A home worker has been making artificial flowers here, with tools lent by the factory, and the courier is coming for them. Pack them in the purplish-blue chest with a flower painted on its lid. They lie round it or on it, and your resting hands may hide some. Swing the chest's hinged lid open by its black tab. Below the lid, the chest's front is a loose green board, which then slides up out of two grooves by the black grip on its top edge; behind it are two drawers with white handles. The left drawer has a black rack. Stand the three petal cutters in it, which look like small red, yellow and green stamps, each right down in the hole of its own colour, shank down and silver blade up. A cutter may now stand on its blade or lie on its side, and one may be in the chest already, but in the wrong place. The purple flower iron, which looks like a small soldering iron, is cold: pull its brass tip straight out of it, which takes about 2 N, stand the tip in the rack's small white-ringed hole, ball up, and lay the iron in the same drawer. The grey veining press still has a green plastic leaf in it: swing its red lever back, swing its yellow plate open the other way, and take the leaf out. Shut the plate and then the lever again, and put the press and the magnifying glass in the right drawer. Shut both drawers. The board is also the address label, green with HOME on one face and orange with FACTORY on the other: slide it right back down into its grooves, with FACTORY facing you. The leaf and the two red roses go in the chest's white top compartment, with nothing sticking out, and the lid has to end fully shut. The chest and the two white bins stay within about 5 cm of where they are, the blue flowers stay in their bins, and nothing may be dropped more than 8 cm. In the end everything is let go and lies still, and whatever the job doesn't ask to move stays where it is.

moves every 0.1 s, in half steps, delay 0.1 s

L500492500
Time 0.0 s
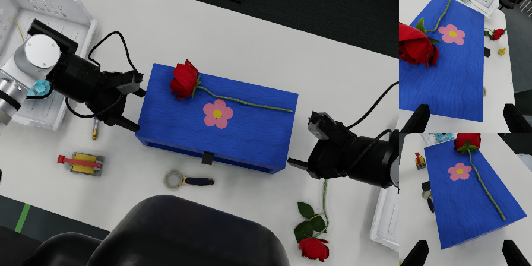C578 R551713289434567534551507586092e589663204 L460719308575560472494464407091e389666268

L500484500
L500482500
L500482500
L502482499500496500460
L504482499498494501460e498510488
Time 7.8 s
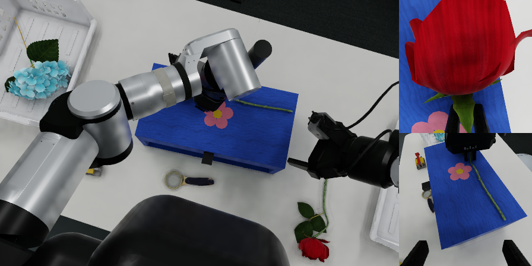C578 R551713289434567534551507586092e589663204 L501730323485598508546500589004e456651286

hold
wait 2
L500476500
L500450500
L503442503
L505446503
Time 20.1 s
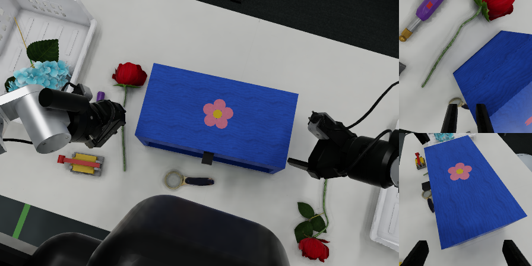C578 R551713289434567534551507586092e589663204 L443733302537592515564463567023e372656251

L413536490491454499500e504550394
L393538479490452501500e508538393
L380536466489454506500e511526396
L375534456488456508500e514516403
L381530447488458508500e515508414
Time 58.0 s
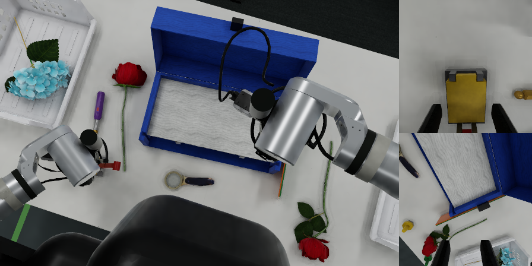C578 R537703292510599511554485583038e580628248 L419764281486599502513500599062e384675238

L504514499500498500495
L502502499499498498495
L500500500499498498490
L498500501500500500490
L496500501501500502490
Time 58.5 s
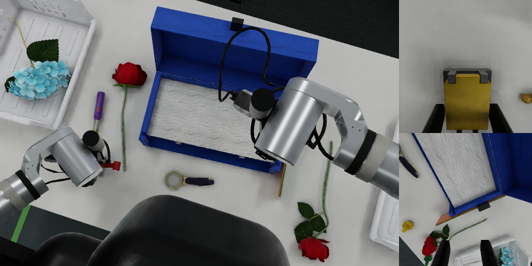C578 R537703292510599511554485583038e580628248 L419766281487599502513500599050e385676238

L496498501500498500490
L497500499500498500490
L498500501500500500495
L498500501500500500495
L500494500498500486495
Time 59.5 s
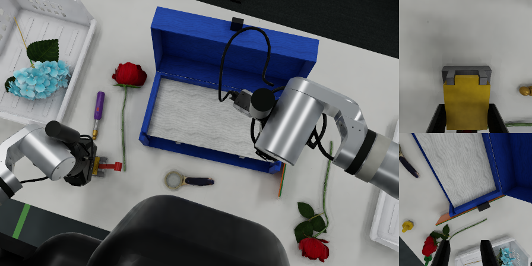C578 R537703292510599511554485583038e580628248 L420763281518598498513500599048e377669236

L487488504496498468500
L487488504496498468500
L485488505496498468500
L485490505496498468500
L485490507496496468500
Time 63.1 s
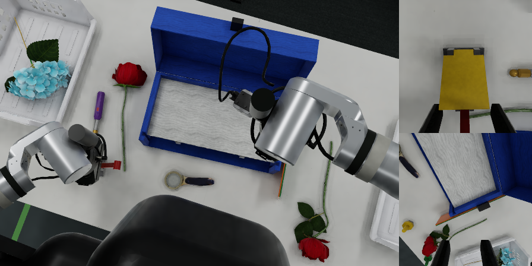C578 R537703292510599511554485583038e580628248 L425757281500600501512499599058e380672239

L502502493498502501490
L502502493498502501490
L502502493498502501490
L501502496500500500490
L499500498500500500490
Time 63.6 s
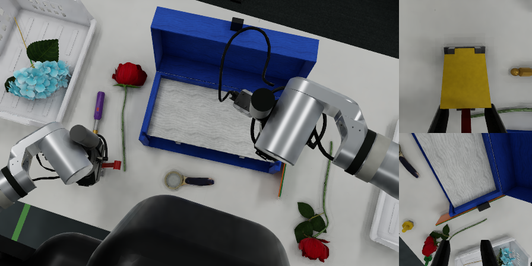C578 R537703292510599511554485583038e580628248 L425758281500600500512500599041e381672239

L501500497500500500490
L501500497500500500490
L499500498500500500490
L499500498500500500492
hold
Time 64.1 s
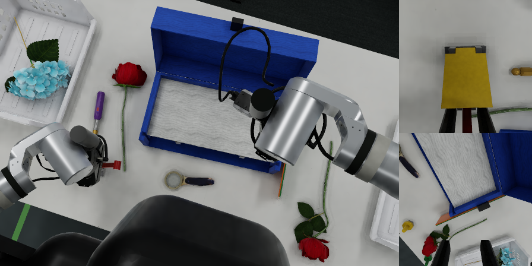C578 R537703292510599511554485583038e580628248 L425758280500600500512500599024e380672239

hold
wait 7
L496500501
L492498502
L486496502
L485492505
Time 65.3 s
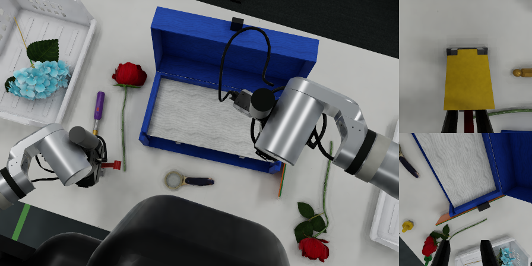C578 R537703292510599511554485583038e580628248 L424758280500600500513500599022e380671238

L486490509
L490490507
L484486509
L478480509
L480484509
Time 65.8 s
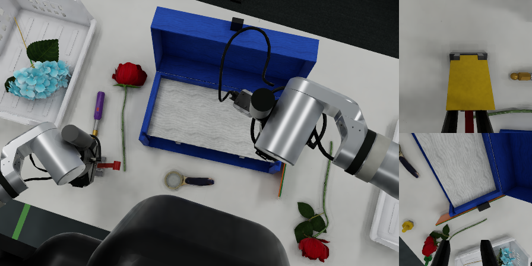C578 R537703292510599511554485583038e580628248 L421755280500600500513500599022e377669238

L487492506
L483490507
L476486510
L478488509
L486492509
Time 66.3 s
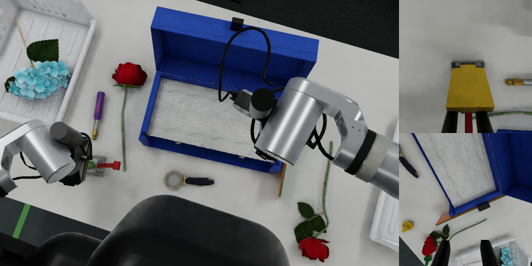C578 R537703292510599511554485583038e580628248 L417753281500600500513500599022e374665238

L482492508
L474488510
L478490509
L486494509
L482494508
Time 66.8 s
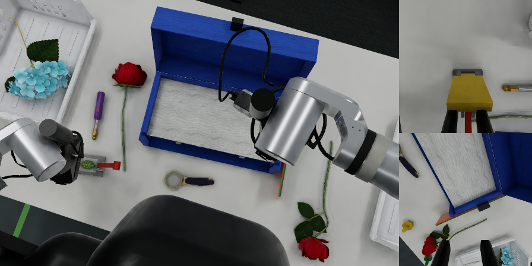C578 R537703292510599511554485583038e580628248 L413751281500600500513500599022e372662237

L473494508
L475496508
L483498507
L483500507
L478502509
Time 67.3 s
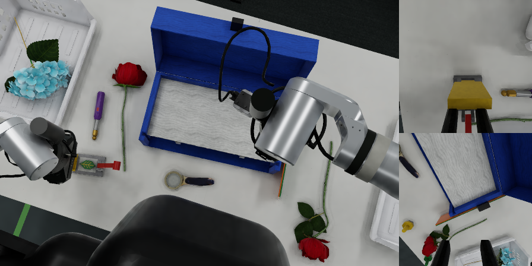C578 R537703292510599511554485583038e580628248 L409751282500600500513500599022e370660237

L480502509
L483500507
L498498507
L508496506
L518496503501500502520
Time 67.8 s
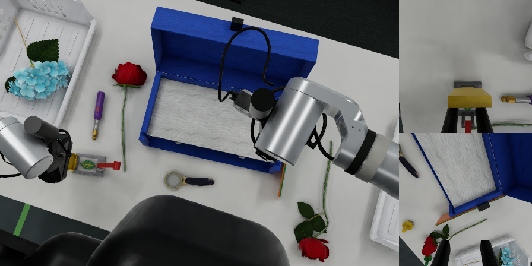C578 R537703292510599511554485583038e580628248 L407751282500600500512500599022e370660237

L521500500501500502520
L523504499500500506511
L521506500500500508500
L523506501502502506500
L518506498500502506500
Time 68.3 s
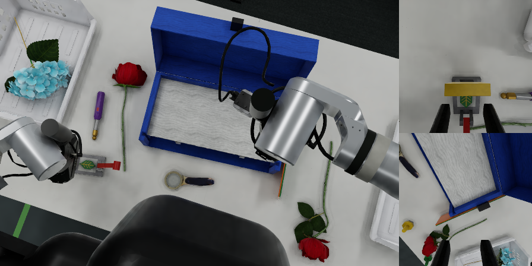C578 R537703292510599511554485583038e580628248 L411752282494600501512500599042e373664238

L516506499500500506500
L515504502502500506500
L511504501502500506500
L510504499
L512504498499502504500
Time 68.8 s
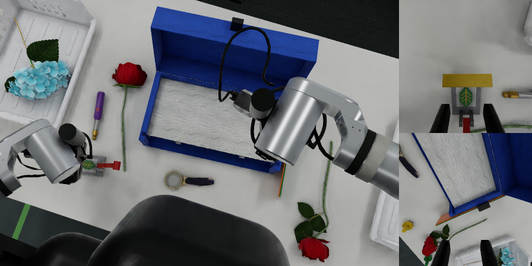C578 R537703292510599511554485583038e580628248 L413753282489599502512500599042e376667239

L510504499
L511504501501500504500
L507502502
L508504500499500504500
L506504500
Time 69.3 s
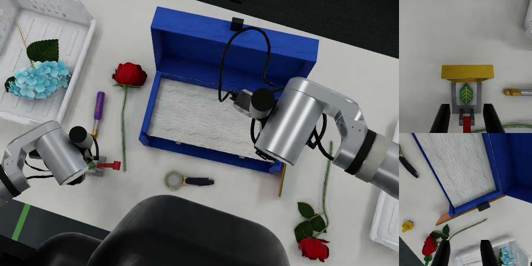C578 R537703292510599511554485583038e580628248 L415754282484599502512500599042e379670240

L510504499501500504500
L508502500
L510504499499500504500
L509502501
L509504501501500504500
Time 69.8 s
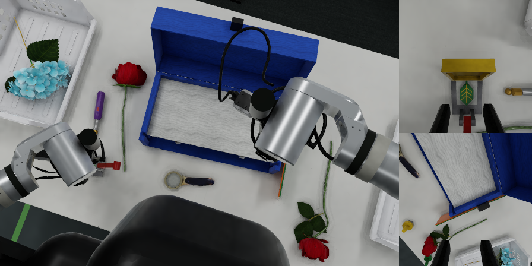C578 R537703292510599511554485583038e580628248 L417755281481598502512500599042e381672241

L506504500
L506502498
hold
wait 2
L499512503
L494524502
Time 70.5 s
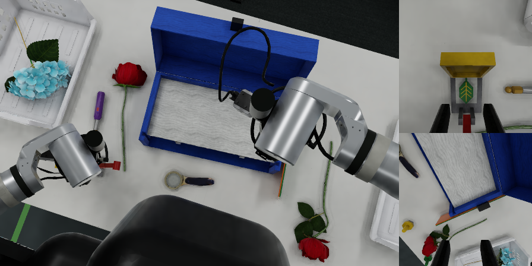C578 R537703292510599511554485583038e580628248 L418756281480598503512500599042e382673241

L494528500
L497518499
L500518500
L498524501
L497524499
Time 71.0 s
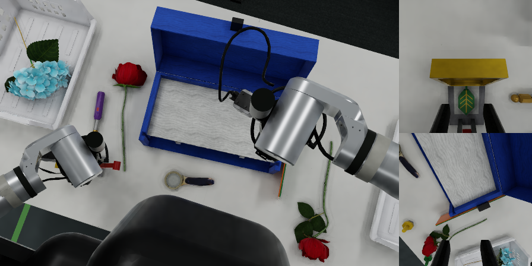C578 R537703292510599511554485583038e580628248 L416762281480598503512500599042e384674241

L500522500
L503520501
L503512501500500500495
L500504500500500500495
L501500502500502500493
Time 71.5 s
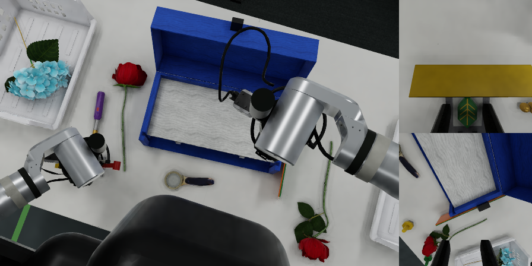C578 R537703292510599511554485583038e580628248 L416765281479598503512500599037e385675241

L500500500500502500493
L500500500500500500493
L500500500500500500493
L501500502500500500493
L500500500500500500493
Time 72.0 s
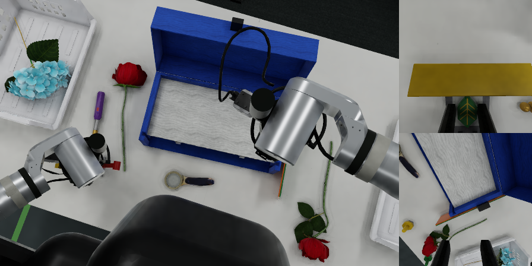C578 R537703292510599511554485583038e580628248 L416765281479598503512500599025e385676241

L500500500500500500493
L500500500500500500493
L500500500500500500495
L500500500500500500495
L500460500500500500506
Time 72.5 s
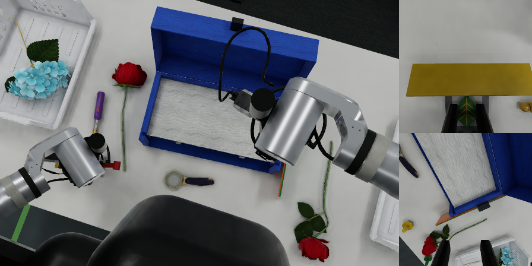C578 R537703292510599511554485583038e580628248 L416765281479598503512500599022e384675241

L500420500
L500424508502502499500
L502446508
L511460507500506500500
L516464512500510500500
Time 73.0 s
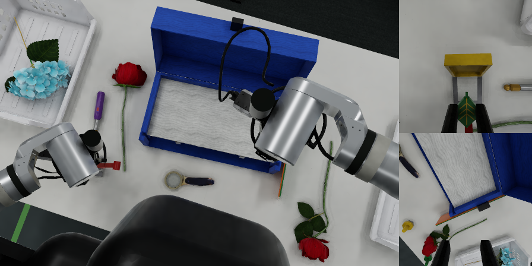C578 R537703292510599511554485583038e580628248 L418751281479598502515501599022e381671243

L538456520502522499500
L555450520502530499500
L565448519502534499500
L565446519502534499500
L567446519501534497500e523488566
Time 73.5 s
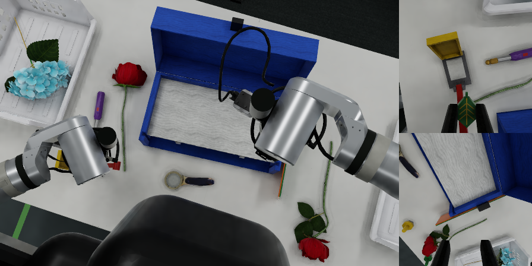C578 R537703292510599511554485583038e580628248 L430738285480598508540500592023e384671251

L565448519499536498500e525482574
L535466518502522499500
L514488510502506499500
hold
hold
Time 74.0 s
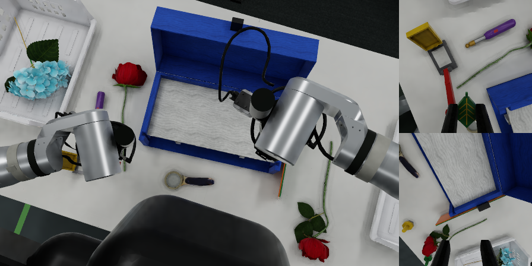C578 R537703292510599511554485583038e580628247 L438732288483598511553500585023e388669260

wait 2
R502502499e501502497
R503512501503504501500e501510497
R502524506506508500500e501522496
R502538506508512500500e498534494
R497550503511516501500e498544492
R497560503511520503500e498552488
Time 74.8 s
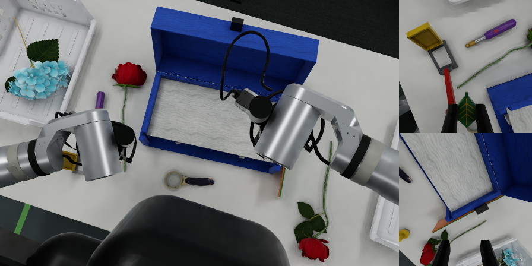C578 R538710294512598518562479576038e580634246 L438732288482598511553500585023e388669260

R494568500514522504500e497560484
R493572498516526505500e495568478
R487576492517528507500e493572473
R483576486518530511500e491576465
R480576483521530512500e489576459
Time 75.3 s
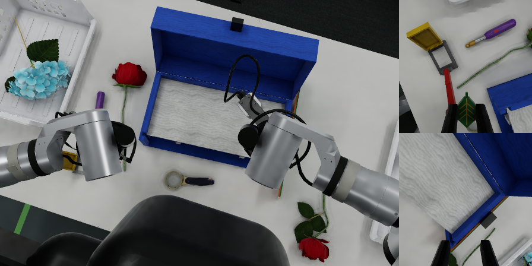C578 R536727295513594532579471554038e579650240 L438732288482598511553500585023e388669260

R478574478521532514500e487576452
R475568472520532517500e483576447
R473562469520532517500e481572441
R470556465521532519500e478568438
R469550462519532521500e477562434
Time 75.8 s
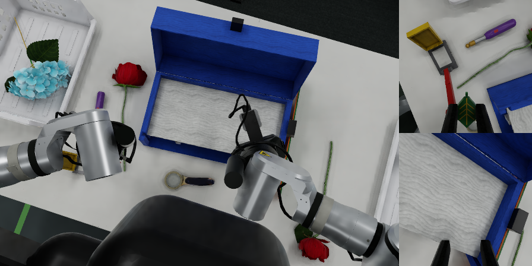C578 R531742291512586549594475521038e575668227 L438732288482598511553500585023e388669260

R473542462519532519500e475554434
R475534462519530519500e475548434
R475528462517526520500e475540434
R478522463514524517500e476534438
R481516466513522515500e477528446
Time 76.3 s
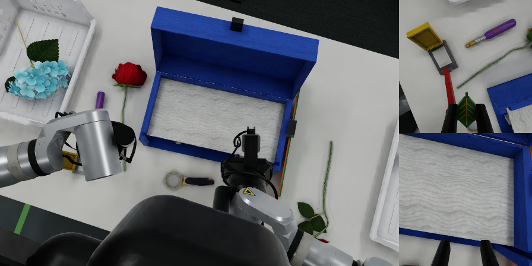C578 R525748284513578561599490492038e569679212 L438732288482598511553500585023e388669260

R485510471511520513500e479522452
R490508476508516512500e484516461
R490506482507510508500e488510470
R494504487503506503500e493506483
R498502494e496502493
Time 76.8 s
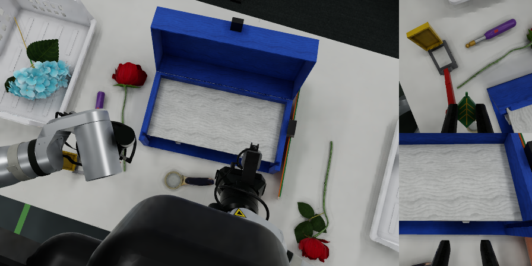C578 R522750279514574565598499480038e565683204 L438732288482598511553500585023e388670261

hold
hold
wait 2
L510504505500504500500e508504504
L541516516499514496500e531514518
L585526530496526493500e563522535
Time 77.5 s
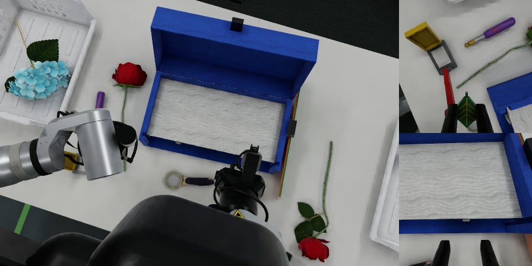C578 R522750279514575565598500479038e565683203 L441733289483598511557501582023e393671263

L624530541496538493500e595526550
L651526547498548494500e619520557
L663518545501554496500e631508557
L660506542506556498500e631494551
L642494533509552501500e620484540
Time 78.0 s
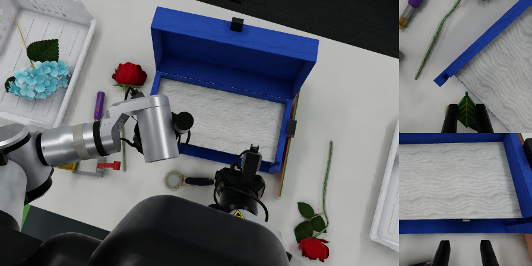C578 R522750279514575565598500479038e565683203 L477740299492599514587500549023e417674274

L611488526509542503500e597480528
L570490516507526502500e559484515
L528496508502510499500e523492505
L505500503
hold
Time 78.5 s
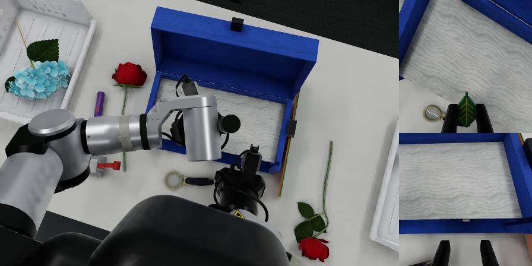C578 R522750279514575565598500479038e565683203 L492738302494598519595500530023e432671278

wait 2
L501502502502498499490
L501504502
L500508500
L499512498
L499522498
